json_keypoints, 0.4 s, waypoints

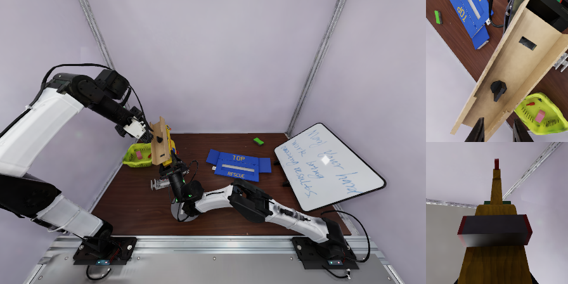R 273 195 222, 73 38 56, -11 89 -45, 44. L 286 255 333, 39 -37 -84, -56 63 -54, 29. Camera -171 0 651, 78 1 -63, 0 -100 -1
{"right": {"points": [185.2, 149.5, 154.1, 276.8, 166.6, 236.1, 269.7, 223.2, 207.5]}, "left": {"points": [239.2, 300.4, 434.3, 271.9, 270.9, 320.0, 299.3, 240.0, 346.2]}}

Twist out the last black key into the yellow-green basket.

{"right": {"points": [185.7, 149.3, 153.5, 274.8, 186.2, 225.6, 272.5, 203.9, 216.6]}, "left": {"points": [260.6, 281.4, 386.5, 294.7, 251.8, 272.7, 320.9, 219.7, 299.6]}}
